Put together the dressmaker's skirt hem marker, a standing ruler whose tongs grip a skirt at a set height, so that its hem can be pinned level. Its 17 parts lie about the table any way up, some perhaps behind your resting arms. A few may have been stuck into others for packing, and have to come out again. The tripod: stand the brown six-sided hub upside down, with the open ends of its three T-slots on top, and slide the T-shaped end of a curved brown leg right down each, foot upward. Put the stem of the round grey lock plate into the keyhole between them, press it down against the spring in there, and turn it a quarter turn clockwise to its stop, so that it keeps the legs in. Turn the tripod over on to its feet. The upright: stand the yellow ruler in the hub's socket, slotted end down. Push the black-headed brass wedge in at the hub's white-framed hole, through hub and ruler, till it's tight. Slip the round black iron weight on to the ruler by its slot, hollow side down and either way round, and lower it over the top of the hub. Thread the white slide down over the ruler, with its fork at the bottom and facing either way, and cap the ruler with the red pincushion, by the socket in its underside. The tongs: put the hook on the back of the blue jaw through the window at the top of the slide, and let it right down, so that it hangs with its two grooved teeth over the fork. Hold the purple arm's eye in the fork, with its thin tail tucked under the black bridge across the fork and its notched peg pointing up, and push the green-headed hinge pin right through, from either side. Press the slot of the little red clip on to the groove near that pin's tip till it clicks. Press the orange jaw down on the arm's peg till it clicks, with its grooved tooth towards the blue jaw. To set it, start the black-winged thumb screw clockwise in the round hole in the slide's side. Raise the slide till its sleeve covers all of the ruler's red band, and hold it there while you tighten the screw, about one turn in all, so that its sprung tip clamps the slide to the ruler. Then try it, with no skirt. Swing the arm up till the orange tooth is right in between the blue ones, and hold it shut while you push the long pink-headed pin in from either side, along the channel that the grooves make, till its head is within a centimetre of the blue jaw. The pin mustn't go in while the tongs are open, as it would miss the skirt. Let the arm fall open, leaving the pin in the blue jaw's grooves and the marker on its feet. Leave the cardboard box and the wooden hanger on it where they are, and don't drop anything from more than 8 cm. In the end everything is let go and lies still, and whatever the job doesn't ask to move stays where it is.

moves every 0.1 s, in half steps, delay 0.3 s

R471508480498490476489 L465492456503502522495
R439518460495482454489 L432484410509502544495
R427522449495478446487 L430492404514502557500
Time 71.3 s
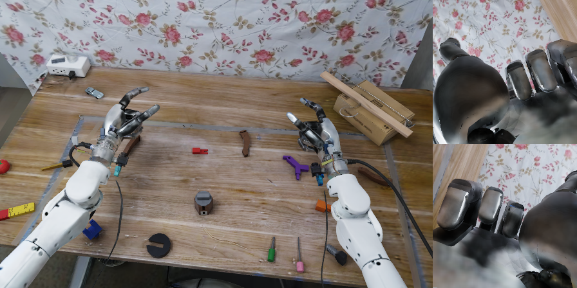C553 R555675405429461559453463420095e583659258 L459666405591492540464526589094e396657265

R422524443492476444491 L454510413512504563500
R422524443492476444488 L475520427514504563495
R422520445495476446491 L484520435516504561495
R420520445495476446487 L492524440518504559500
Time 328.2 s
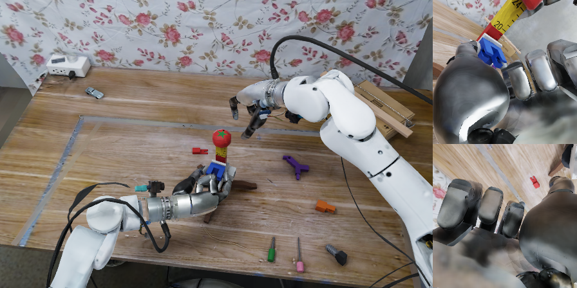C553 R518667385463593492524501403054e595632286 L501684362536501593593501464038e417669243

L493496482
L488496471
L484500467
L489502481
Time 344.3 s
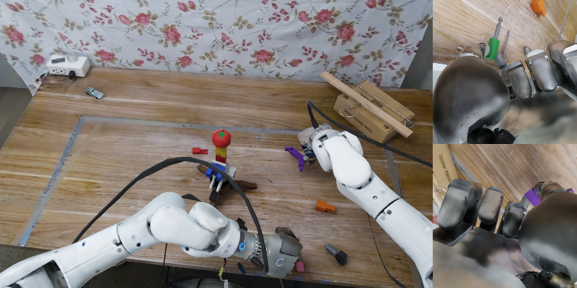C553 R569710389500600500489500401013e599638275 L537710320516580557596501473012e417658284

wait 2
L480476499481498483491
L458454497462496466491
L433450516458490465491
L427458517456490467491
L431460512456490465491
L431462514456488465491
L433464512456488465491
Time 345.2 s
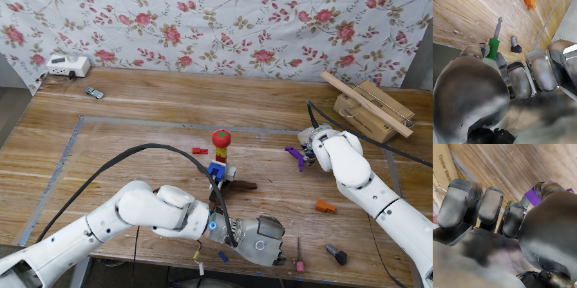C553 R569710389500600500489500401013e599638275 L531699317535587535593471477012e408655282

L437464510456486465491
L439468510454484465491
L440470508454484465491
L442472508454482467491
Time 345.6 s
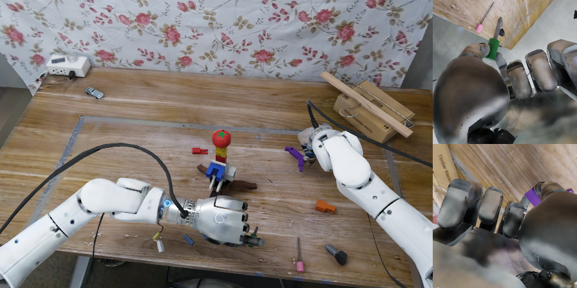C553 R569710389500600500489500401013e599638275 L520687318558581510581442497012e397652276

L446474505454482467491
L448478503454482467491
L450480503452480469491
L452482505452480469491
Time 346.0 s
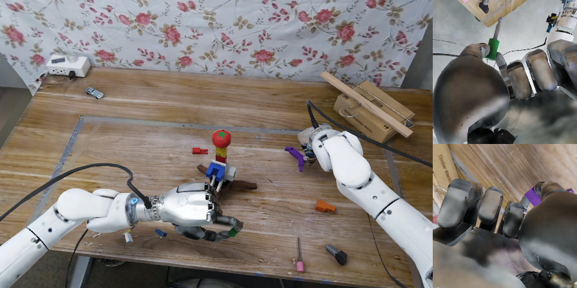C553 R569710389500600500489500401013e599638275 L510677320578562494561426527012e392652269

L454486505452480471491
L458490507452478471491
L460494505452476473492
L462500504450476473492
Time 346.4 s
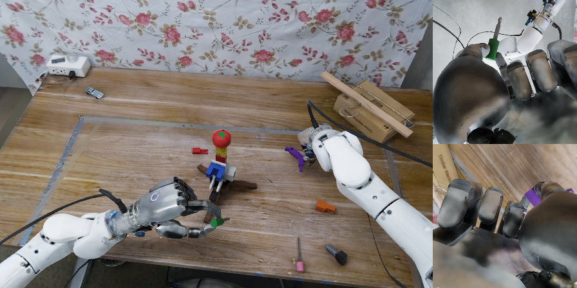C553 R569710389500600500489500401013e599638275 L500670322592537489537428559012e390654260

L466498504450478473492
L470502506448478475492
L474504504448480477492
L478510503448480477492
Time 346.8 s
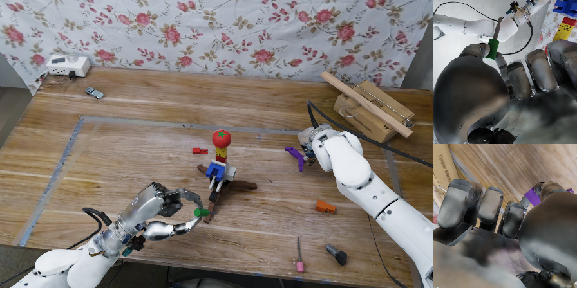C553 R569710389500600500489500401013e599638275 L492665326599513497510447585012e388654248

L480512507448480477492e490486435
L485516511447480479492
L483514515447480479492
L487516519447482481492
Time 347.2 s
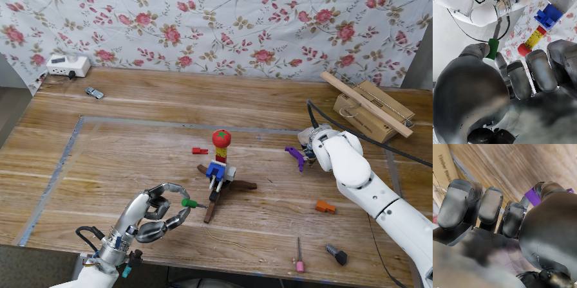C553 R569710389500600500489500401013e599638275 L485665331599495514485486598012e386652236

L489518523447484481492
L490520527445486481492
L492522531445486483492
L494526536447488485492
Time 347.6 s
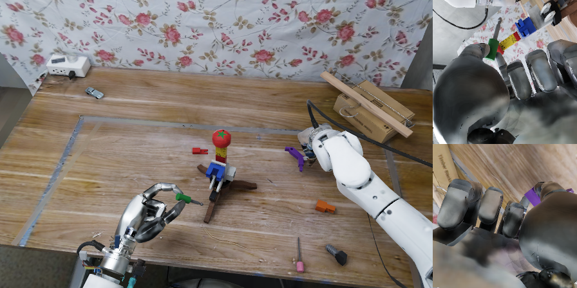C553 R569710389500600500489500401013e599638275 L482668336595490530473523593012e384649228

L497526540447490483492
L497528550449492483492
L498526556451496485492
L496526560455498485492
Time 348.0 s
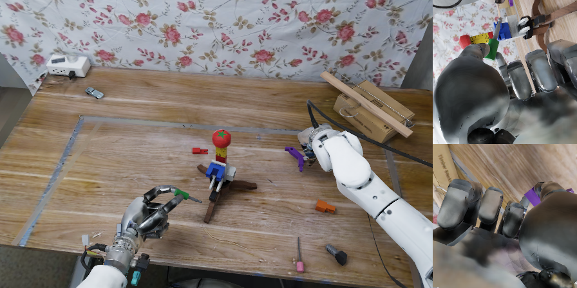C553 R569710389500600500489500401013e599638275 L480676343590494543470563571012e383648228

L496524562459498487492
L496532562463500486492
L496532562465504486492
L496534562465504488492
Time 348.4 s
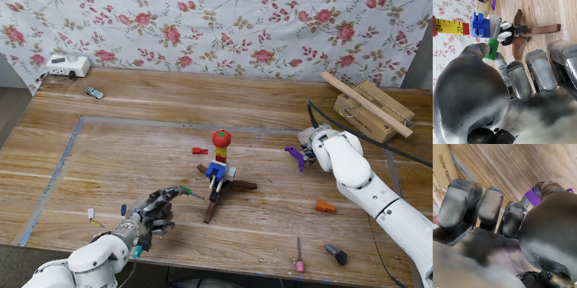C553 R569710389500600500489500401013e599638275 L480686352589501546478589541012e385651238

L494534563469504488492
L500536558469506488492
L501542554465506488492
L498522538482504493492
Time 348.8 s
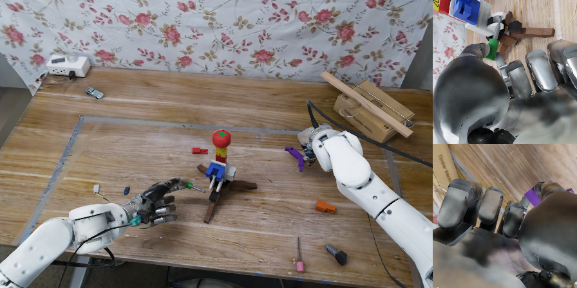C553 R569710389500600500489500401013e599638275 L481694361591504542489598514012e388654252

L497504522
hold
L502506496
L500504498
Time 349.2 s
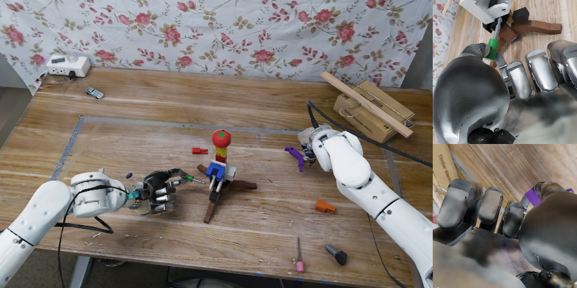C553 R569710389500600500489500401013e599638275 L480700370592504539497600498012e392653265

L500504498
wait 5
R492488464500504524491
R485474427501506548491
R498470410501510554491
R496478402499512554491
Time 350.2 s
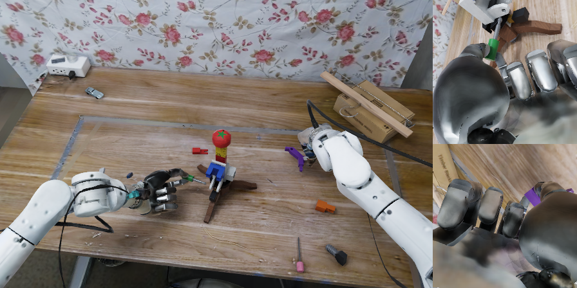C553 R568710387496600499489499401013e600638273 L481700369592504538497600497012e392653266

R490482400497514552491
R486486401495516552491
R480488403491518551491
R476492403489520551491
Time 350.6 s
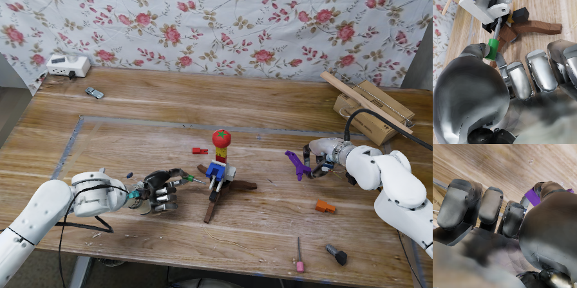C553 R563701370452588503482494402013e611632252 L481700369592504538497600497012e392653266

R466494410487522551491
R460498414483524549491e480534405
R449498423479526549491e468546414
R440494434479528549491
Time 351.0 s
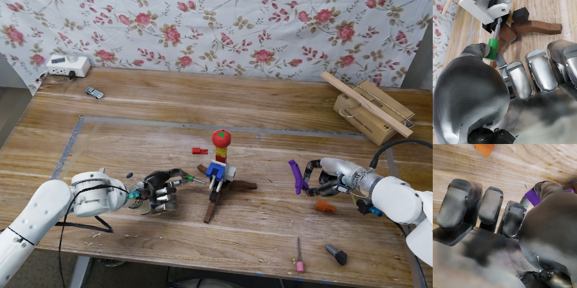C553 R558695356426567508474482405013e614629236 L481700369592504538497600497012e392653266

R428496446477528546491
R421498453473528544491
R408498464469526542491
R396500473464526540491
